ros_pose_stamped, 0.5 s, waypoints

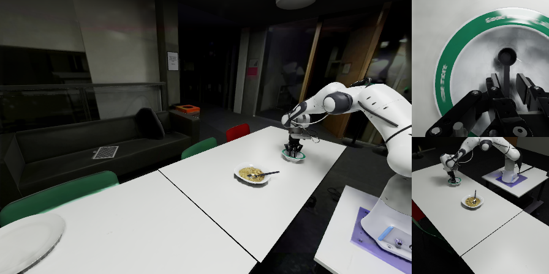R 496 -413 30, -20 19 -96, 69 72 -1, 28. Camera 154 828 609, 67 -64 -38, -68 -73 3
pose: {position: {x: 0.4955, y: -0.4135, z: 0.0300}, orientation: {x: -0.370, y: -0.918, z: -0.050, w: 0.131}}
gripper: {position: 0.0280}

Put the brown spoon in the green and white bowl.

pose: {position: {x: 0.4990, y: -0.4048, z: 0.0838}, orientation: {x: -0.352, y: -0.927, z: -0.044, w: 0.125}}
gripper: {position: 0.0362}
